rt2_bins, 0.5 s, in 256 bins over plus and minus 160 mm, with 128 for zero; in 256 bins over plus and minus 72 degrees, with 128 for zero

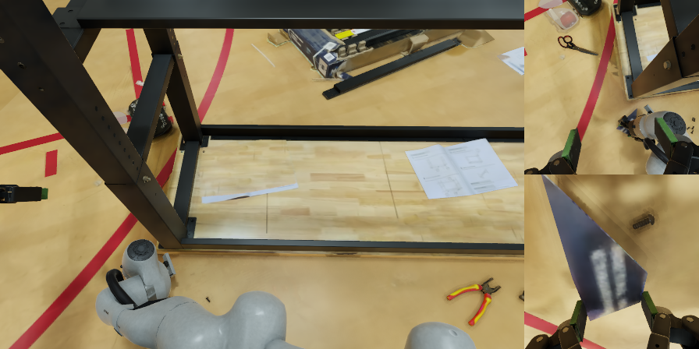R 252 454 42, -15 36 -92, -82 -56 -8, 68. L 351 500 588, 48 -2 -88, -2 -100 1, 88. Camera 76 -5 1118, 53 2 -85, 2 -100 -1

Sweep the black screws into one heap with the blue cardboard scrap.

0 115 129 125 130 129 134 97 128 128 128 128 128 128 0
